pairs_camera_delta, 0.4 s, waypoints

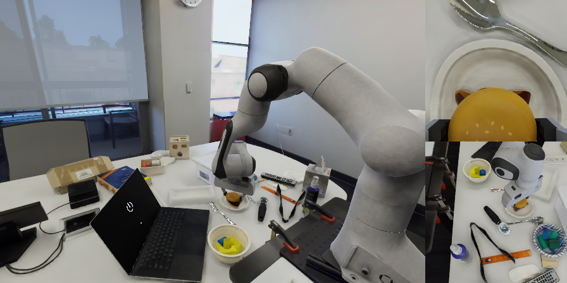R 102 267 1050, -4 94 34, 91 17 -37, 72. Camera 651, 3 -94 -34

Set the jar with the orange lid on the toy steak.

position x=+0 y=+12 z=+4 rotation rx=-0.1 ry=-0.5 rz=-0.5 grip=-4
